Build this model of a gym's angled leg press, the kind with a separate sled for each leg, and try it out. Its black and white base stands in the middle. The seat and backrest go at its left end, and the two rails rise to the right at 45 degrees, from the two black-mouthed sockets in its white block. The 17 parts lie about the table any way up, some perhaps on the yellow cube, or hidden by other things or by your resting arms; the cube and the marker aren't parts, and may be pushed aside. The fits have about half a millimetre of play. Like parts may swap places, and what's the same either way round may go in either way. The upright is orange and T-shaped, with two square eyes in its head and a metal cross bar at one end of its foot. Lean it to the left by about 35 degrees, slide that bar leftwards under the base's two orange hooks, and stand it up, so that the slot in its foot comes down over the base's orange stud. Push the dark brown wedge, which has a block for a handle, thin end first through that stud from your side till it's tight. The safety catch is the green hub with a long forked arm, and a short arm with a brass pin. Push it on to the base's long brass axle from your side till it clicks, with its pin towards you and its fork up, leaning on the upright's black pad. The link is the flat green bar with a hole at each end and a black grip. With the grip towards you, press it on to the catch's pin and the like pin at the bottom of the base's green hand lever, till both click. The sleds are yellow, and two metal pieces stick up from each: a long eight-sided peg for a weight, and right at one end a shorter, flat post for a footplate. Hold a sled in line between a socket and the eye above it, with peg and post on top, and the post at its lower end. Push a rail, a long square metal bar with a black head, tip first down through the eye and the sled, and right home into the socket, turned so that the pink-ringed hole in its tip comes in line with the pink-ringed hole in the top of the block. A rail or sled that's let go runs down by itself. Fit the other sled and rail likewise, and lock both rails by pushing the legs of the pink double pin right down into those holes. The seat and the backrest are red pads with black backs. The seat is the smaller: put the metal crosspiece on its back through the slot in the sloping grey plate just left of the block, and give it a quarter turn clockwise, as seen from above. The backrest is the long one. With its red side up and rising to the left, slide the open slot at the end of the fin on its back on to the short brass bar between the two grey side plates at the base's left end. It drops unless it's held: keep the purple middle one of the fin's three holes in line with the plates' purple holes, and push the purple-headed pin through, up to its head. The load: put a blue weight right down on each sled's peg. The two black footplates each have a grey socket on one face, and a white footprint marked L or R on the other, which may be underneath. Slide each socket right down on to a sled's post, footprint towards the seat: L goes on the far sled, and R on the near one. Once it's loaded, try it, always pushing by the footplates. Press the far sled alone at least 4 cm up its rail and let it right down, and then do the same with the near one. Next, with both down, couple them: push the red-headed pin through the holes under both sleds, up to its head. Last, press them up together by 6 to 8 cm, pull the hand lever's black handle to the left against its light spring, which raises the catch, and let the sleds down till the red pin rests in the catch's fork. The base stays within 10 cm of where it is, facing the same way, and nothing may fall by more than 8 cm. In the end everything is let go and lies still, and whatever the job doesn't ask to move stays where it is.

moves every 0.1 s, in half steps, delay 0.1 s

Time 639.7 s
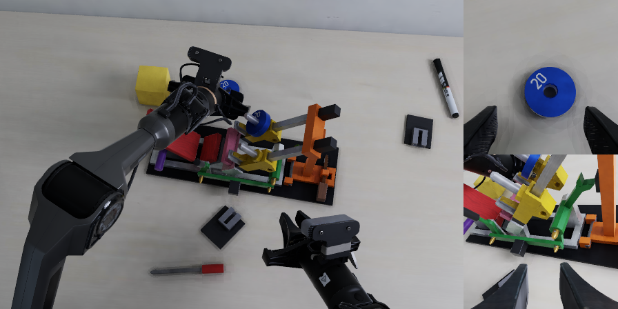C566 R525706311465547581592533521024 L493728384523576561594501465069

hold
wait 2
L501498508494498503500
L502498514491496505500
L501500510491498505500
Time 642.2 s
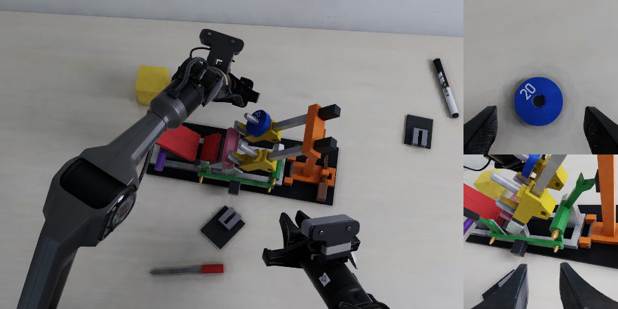C566 R525706311465547581592533521024 L497725386519585550593500464069

L498512498
L498508500
hold
hold
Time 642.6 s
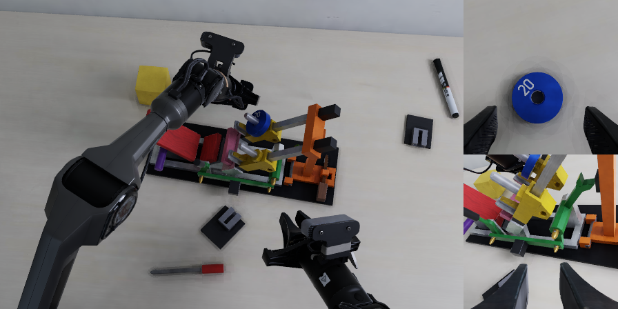C566 R525706311465547581592533521024 L497727385518586548593500464069

hold
hold
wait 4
L501514508
L502526514
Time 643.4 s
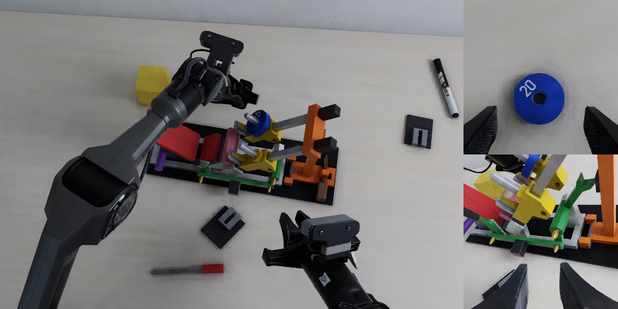C566 R525706311465547581592533521024 L497727386518586548593500464069

L502524514
L502524514
L504518514
L505512511
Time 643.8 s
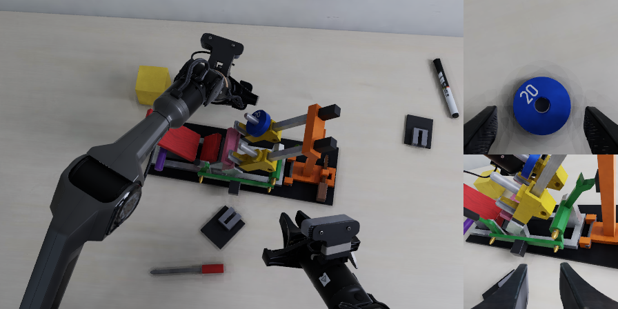C566 R525706311465547581592533521024 L497731388518586547593500464069

L505512509
L505510509
L505510511
L505512511
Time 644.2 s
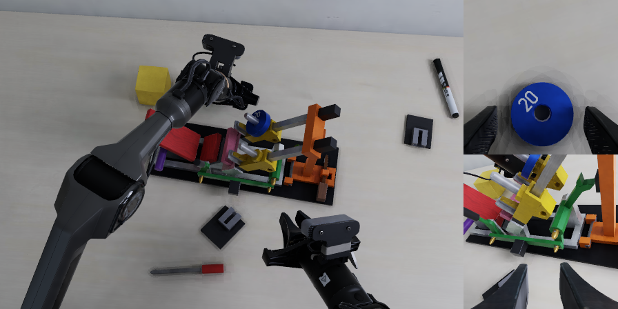C566 R525706311465547581592533521024 L497734389518586547593500464069

L505514511
L503510508
L502506504
hold
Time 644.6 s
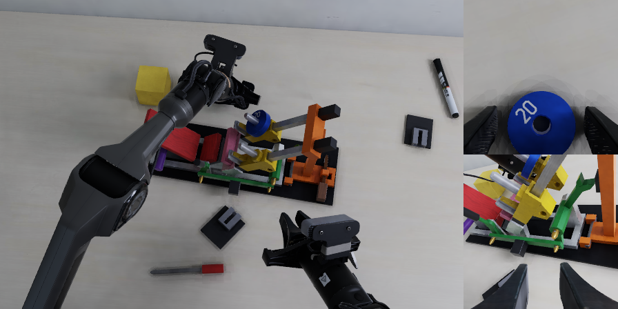C566 R525706311465547581592533521024 L498736391518586548593500464069

hold
hold
L500498500500500502460
L500498500500500502460
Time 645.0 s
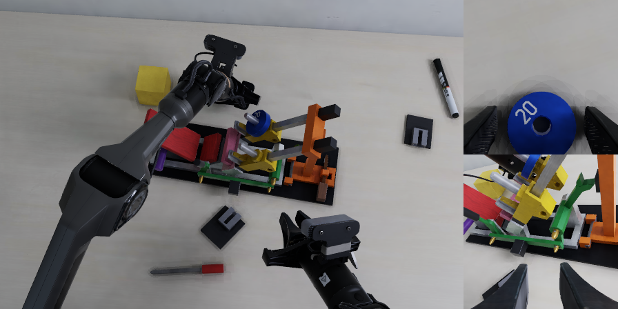C566 R525706311465547581592533521024 L498736391518586548593500464063

L500498500500500500460
L502500500500500500460
L502500500500500500460
L500500500502500500460
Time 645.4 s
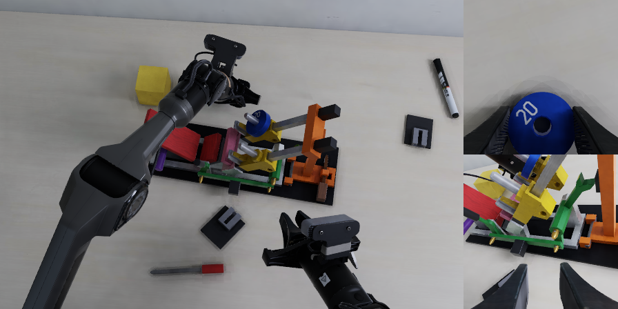C566 R525706311465547581592533521024 L498736391518586548593500464050

hold
hold
hold
hold
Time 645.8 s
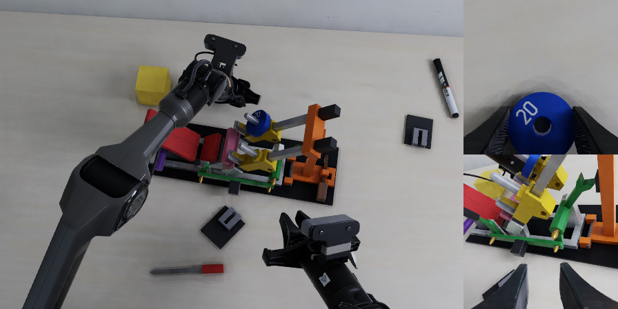C566 R525706311465547581592533521024 L498736391518586548593500464050

hold
hold
hold
L500478500
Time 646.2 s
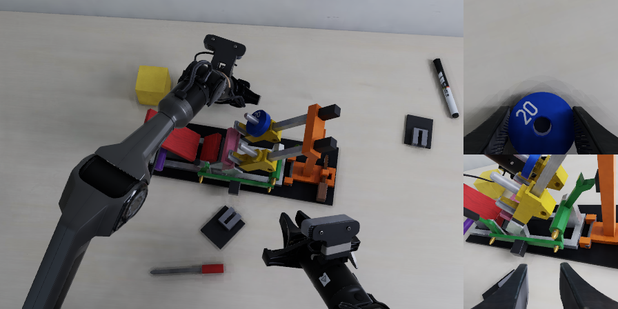C566 R525706311465547581592533521024 L498736391519586548593500464050

L500456500
L493434489495490495490
L489410479492480485490
L484394468491470475490
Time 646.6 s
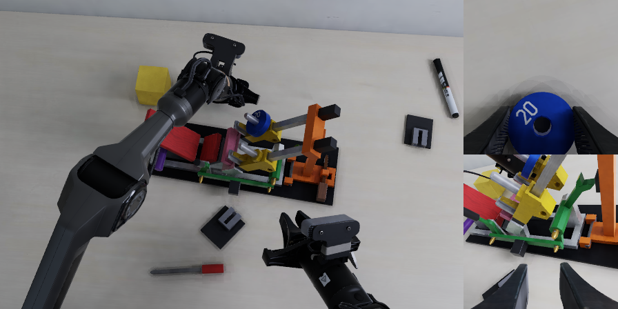C566 R525706311465547581592533521024 L497733389517587546594500466050

L481392460489464471490
L478400450484462470490
L479408442482462470490
L482416434480462470490
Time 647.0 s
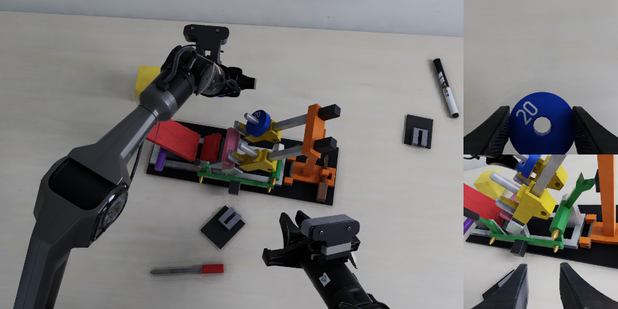C566 R525706311465547581592533521024 L494717382520587544598485484050

L485424427481464472490
L493434422479464472490
L498444418479466472490
L503458439484476480490
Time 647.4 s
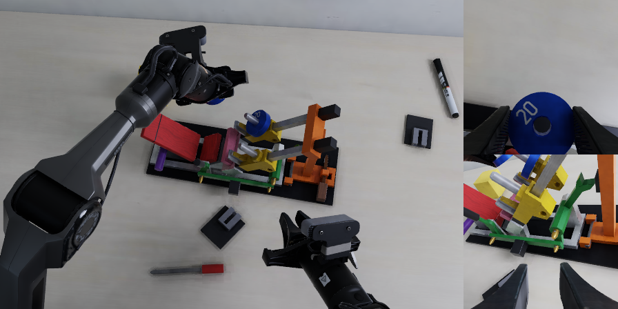C566 R525706311465547581592533521024 L491706371524589539596472507050

L507464437484476480490
L510466430481474478490
L511466422479468474490
L513466424476466471490
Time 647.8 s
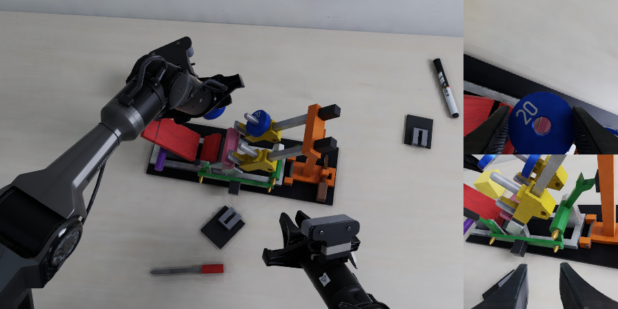C566 R525706311465547581592533521024 L491702360527590535590464524050

L518468431478466470490
L521472437481466472490
L519478457487476479490
L523478469489478479490
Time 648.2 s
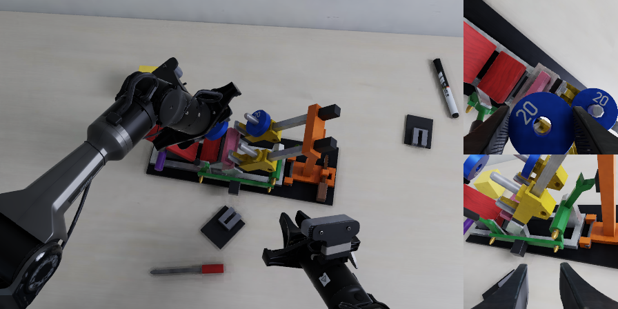C566 R525706311465547581592533521024 L492699348532590529578457545050

L525478475491480479490
L522480481494484483490
L524480481494486485490
L522480483496486484490
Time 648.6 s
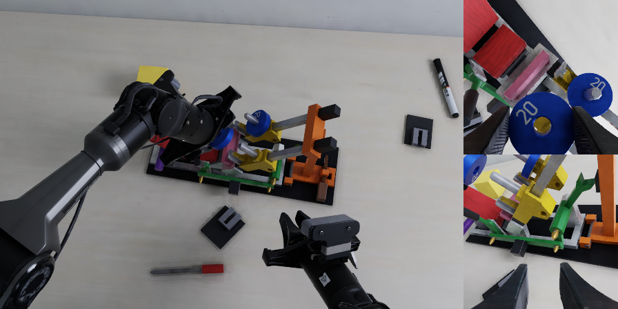C566 R525706311465547581592533521024 L495698344536589528570454555050

L519480488496488486490
L519486492499492488490
L519490494499494492490
L518492496501496494490
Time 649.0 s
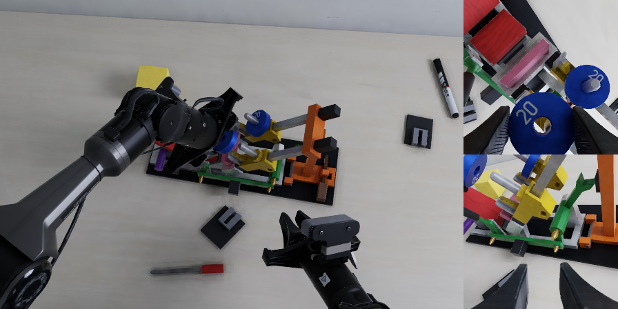C566 R525706311465547581592533521024 L497697342538588528564453560050

L520494498501498494490
L518498500
L516498500
L514498500
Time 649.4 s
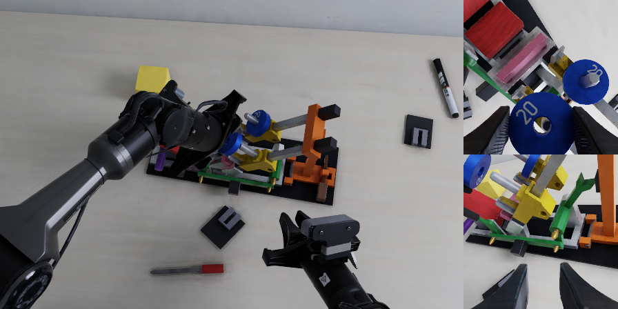C566 R525706311465547581592533521024 L498698341539587528563452561050

L510498501
L508496501
L508496501
L508496503
L508496503
L508496501
L508496503
L508496501
L508496501
L508496503
L508496503
L508496503
L508496501
L508496501
L508496503
L506496503
L506496503
L506496503
L506496503
L506496503
L506496503
L504496504
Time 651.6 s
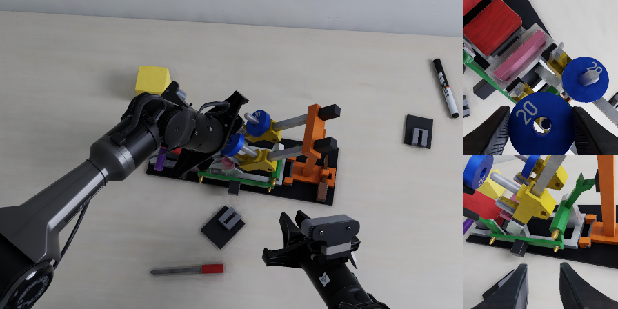C566 R525706311465547581592533521024 L499698341540587528563451561050

L504496502
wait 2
L506500499
L508502499
L510504499
L510506499
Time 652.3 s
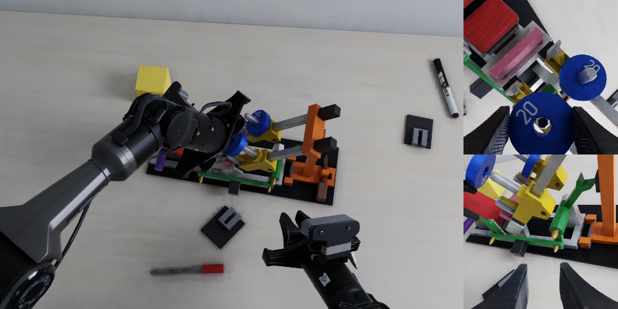C566 R525706311465547581592533521024 L500698341540587528562451561050

L506504499
hold
hold
hold
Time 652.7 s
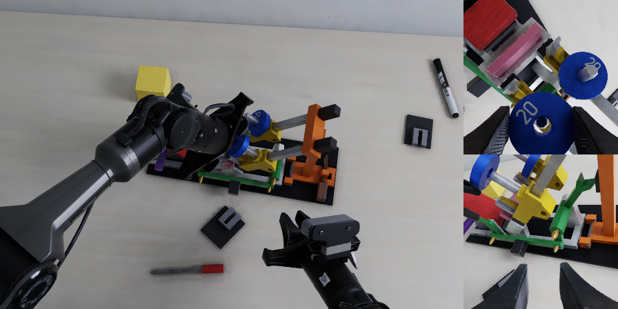C566 R525706311465547581592533521024 L502698341541587528562451561050

L502502502
L502504502
L504504502
L504504502
L504504500
L504504500
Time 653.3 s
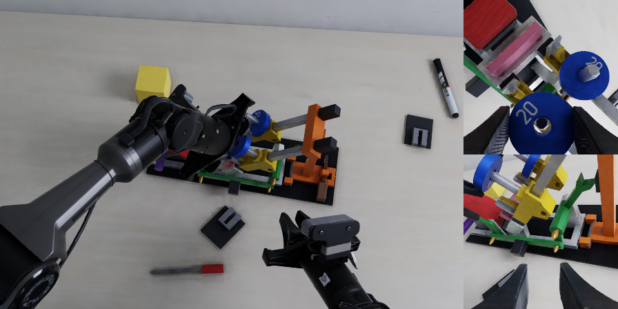C566 R525706311465547581592533521024 L502699341541587528562451561050

L504504502
L504506500
L504504500
hold
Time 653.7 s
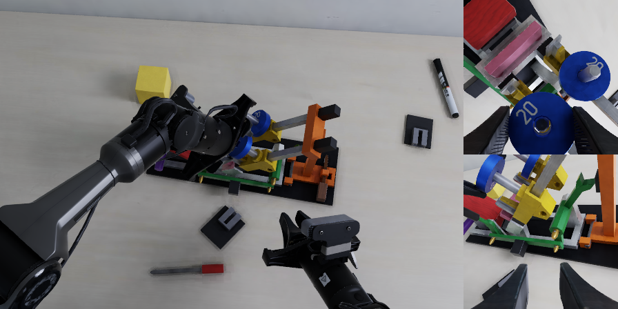C566 R525706311465547581592533521024 L503700341541587528562451561050

hold
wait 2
L502502500
L504504500
L506506499
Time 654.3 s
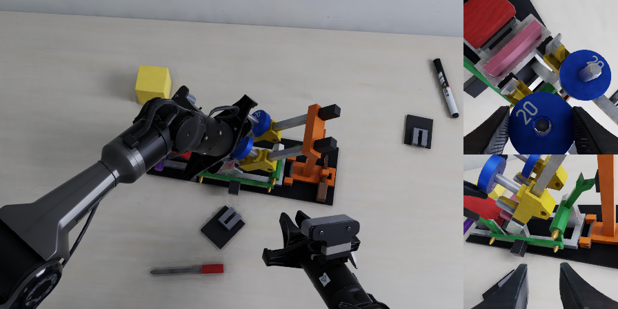C566 R525706311465547581592533521024 L503700341541587529562451561050

L506506499
L506508499
L506506499
L506508499
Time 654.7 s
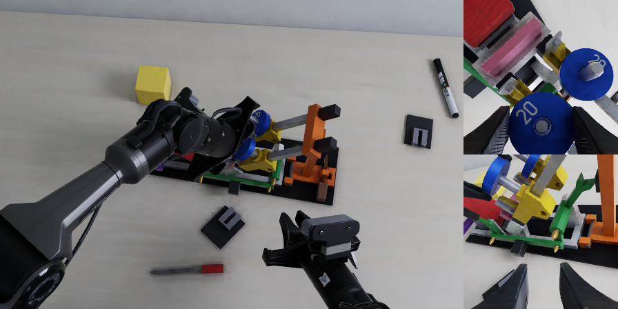C566 R525706311465547581592533521024 L504701341541587529562451561050

L508508497
L510510497
L512512497
L510510497
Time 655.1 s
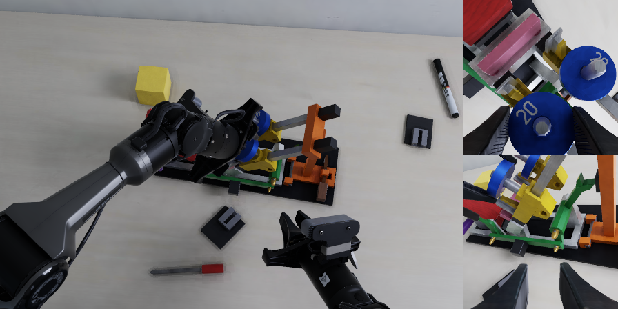C566 R525706311465547581592533521024 L506702340541587529562451561050

L510512497
L510512497
L508510499
L508512499
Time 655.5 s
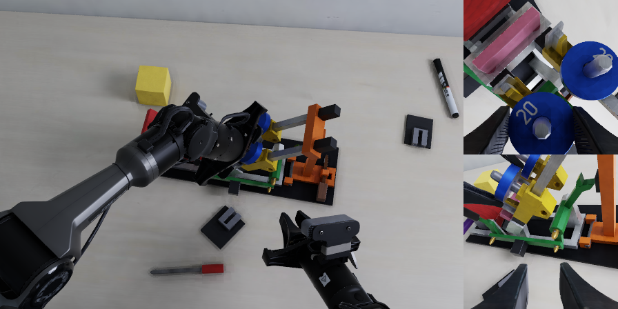C566 R525706311465547581592533521024 L507704340541587529562451561050

L510512497
L508510497
L508510497
L508510499
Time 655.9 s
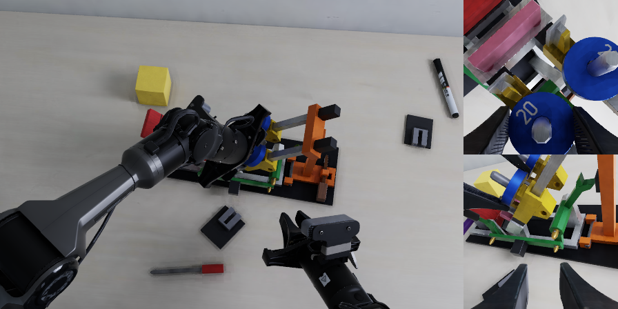C566 R525706311465547581592533521024 L509706340541587529562451561050

L506508499
L506508497
L506508499
L504508500
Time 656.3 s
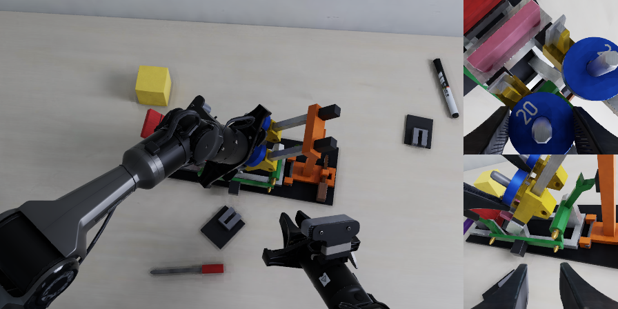C566 R525706311465547581592533521024 L509706340540587529562451561050

L504508500
L504508500
L506508499
L504508500
L504508500
L504508500
L504508500
L504508500
R520498512497500492500 L502498502
R539498522494498485500 L498488504504500498490
R557504536489498477523 L498490504504500498514
R561506543485496474523 L498492504502498498511
R560508545485498474512 L498492504502498498509
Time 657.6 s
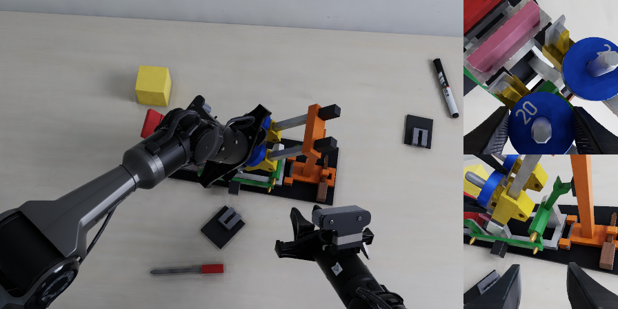C566 R533707315470553579595527518041 L509706340541586530562450561055

R564508545485500478500 L490486497
R566508547484504480500 L485478492
R570512550484506482500 L480472488498500502500
R549512537486504486500 L480472488
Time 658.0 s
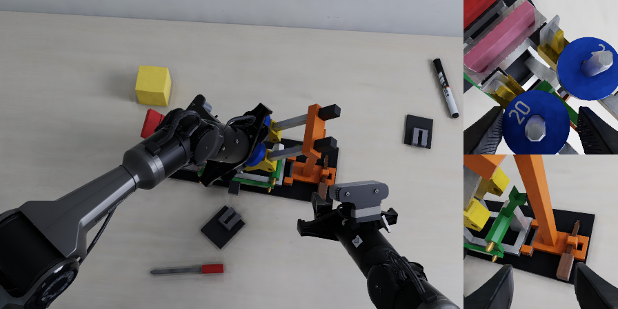C566 R544708322478562575597517515047 L510705340541586530562449560059

R535510526489502489500 L476466485
R527506523491502493500 L474462485
R516522498481500496500 L474464485
R505540475470496498500 L474470485
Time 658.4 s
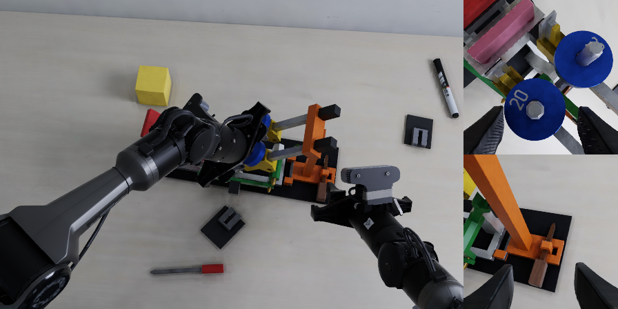C566 R550709326483568572598513512047 L508701339542586530562449560059

R521534493469498496500 L478478488
R545520525475504491500 L481486490
R544506535485504492500 L483490492
R551502542483506492500 L483492492
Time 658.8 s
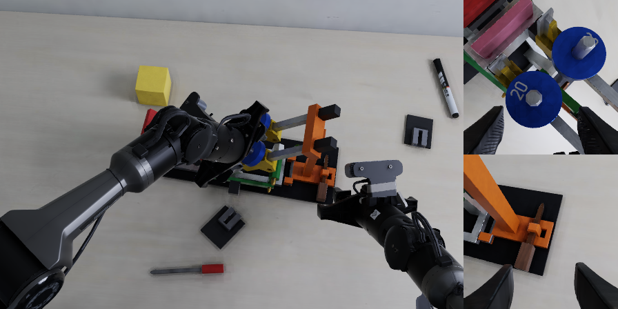C566 R554713326485577562599511510047 L508699338542586530562449560059

R560506545477506491500 L483490492
R570508550473508489500 L483490494
R555510536479506492500 L483490494
R554512534479508492500 L483492494
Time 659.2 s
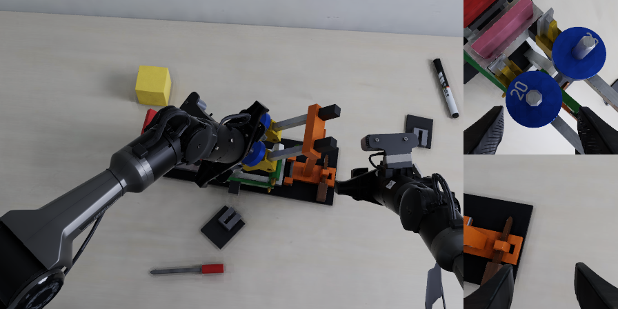C566 R563713334491584554600507506047 L508699338542586530562449560059

R561514537477510495500 L483490494
R572514546473514493500 L483490494
R556512534479510494500 L483492494
R556516534481512496500 L483492494
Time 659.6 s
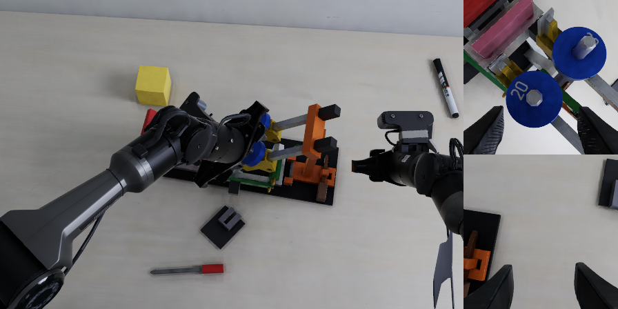C566 R572715340496589545600504500047 L508699338542586530562449560059

R559520539482514498500 L483490494
R570522550482518498500 L483492494
R552518534486514498500 L483490494
R550522532488514499500 L483490494
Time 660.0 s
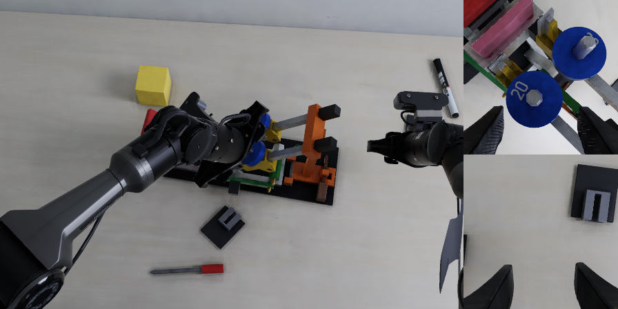C566 R581717348500593537600503493047 L508699338542586530562449560059

R548524533488514499500 L483490494
R548524535488514499500 L483490494
R537520524490512499500 L483492494
R532518516492510501500 L485494496
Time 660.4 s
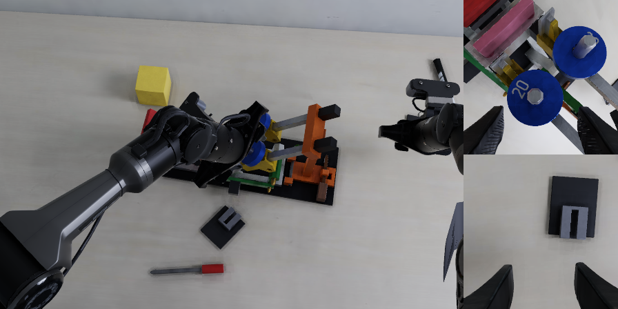C566 R588721353503595532599502486047 L507698337542586530562449560059

R530516515492510501500 L490498497
R530516515494508501500 L492500497
R527514511494508501500 L492500497
R525512509494508499500 L492500499
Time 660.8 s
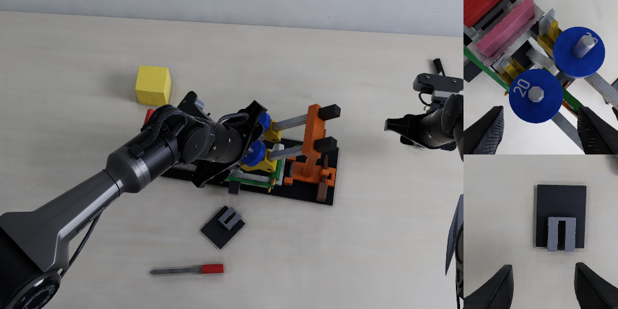C566 R591723356504595530598502482047 L507698337542586530562449560059

R519510506494506499500 L492500499
R517510504494506499500 L492500499
R519510504496506500500 L492500499
R521510506496506500500 L492500499
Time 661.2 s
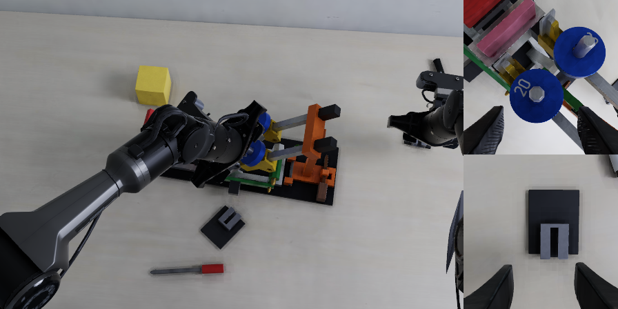C566 R593724358505596528598501480047 L507698337541586530562450560059

R521510504496504500500 L494500499
R514508502 L496502498
R510504499
R506504499
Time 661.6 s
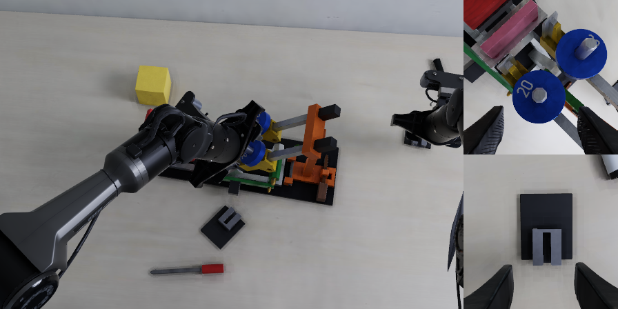C566 R595725358505596527598501478047 L506698337541586529562450560059

R506502499
R506502499
R506504499
R506504499
R506504499
R506502499
R506502499
R506504499
R506504499
R506504499
R506504499
R506502499
R506502497
R504502498
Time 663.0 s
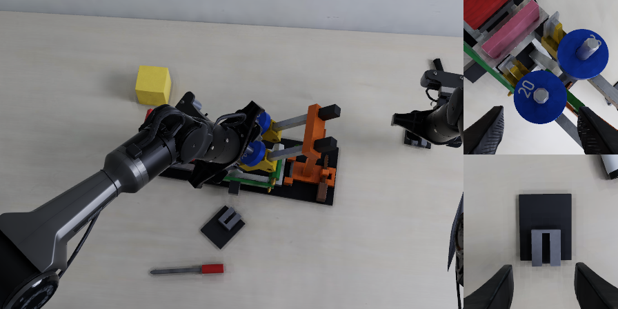C566 R596725358505596527598501478047 L506698337541586529562450561059

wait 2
R504516504
R507530505498502500500
R507528507
R507524511
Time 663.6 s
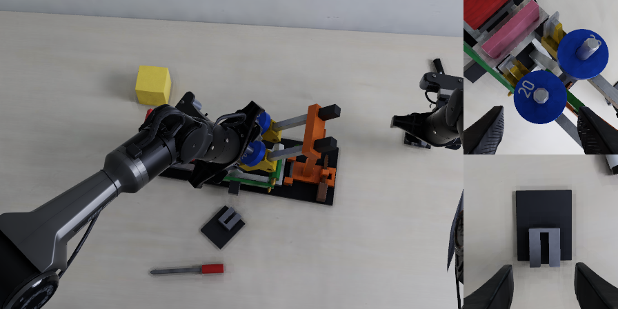C566 R596728358505597525597501478047 L506698337541586529562450561059

R508518513
R506512513
R505512511
R505512511
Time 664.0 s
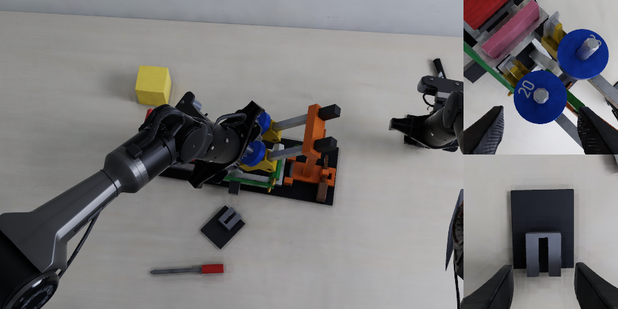C566 R596732359505597524597501477047 L506698337541586529562450561059

R505514511
R503514512
R503514512
R503510512
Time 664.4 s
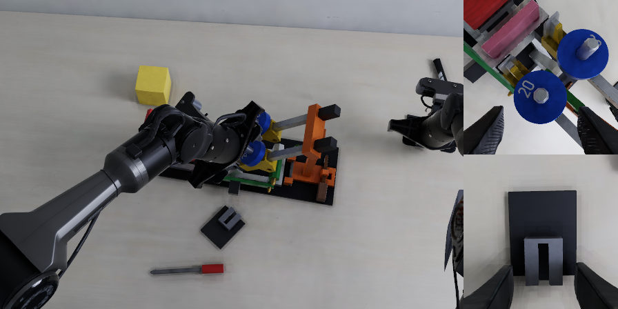C566 R596735359505597524597501477047 L506698337541586529562450561059

R503504510
R503500508
R503498508
R503498508
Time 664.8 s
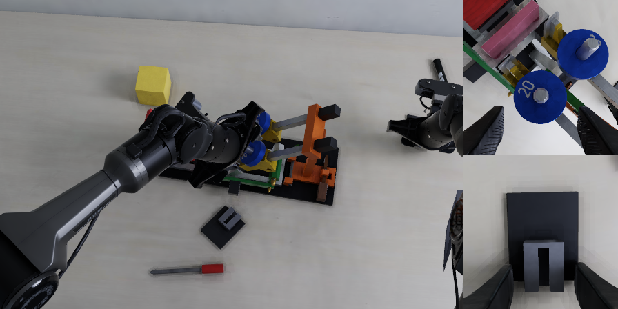C566 R597736360505597524597501477047 L506698337541586529562450561059

R503498506
R503498506
R503498506
R503498506
R503498506
R503498506
R502498504
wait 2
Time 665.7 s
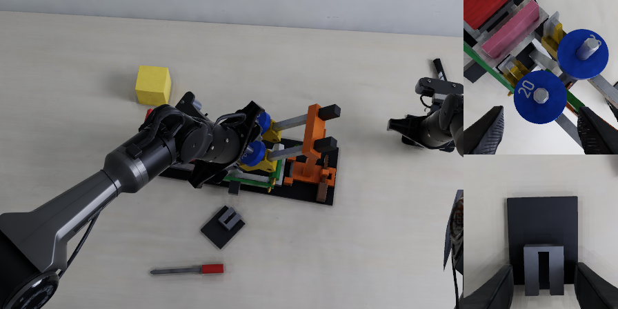C566 R597736361505597525597501477047 L506698337541586529562450561059

hold
R502500502500500498460
R502500500500500498460
R500500500500500500467
R498500500500500500473
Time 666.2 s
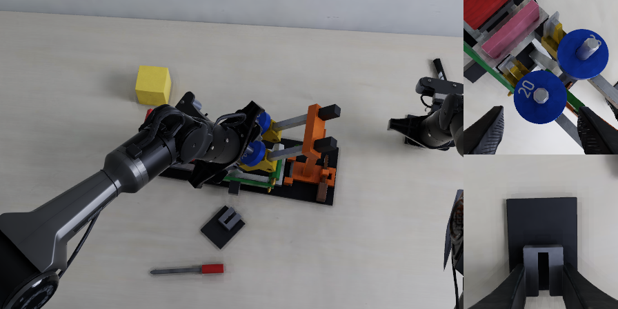C566 R597736361506597525597500477027 L506698337541586529562450561059

R498500500500500500473
R498500500500500500473
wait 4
R500478500 L496484498502506498500
R502458500 L492470497505512495500
R482430502506488501490 L485448494511522493500
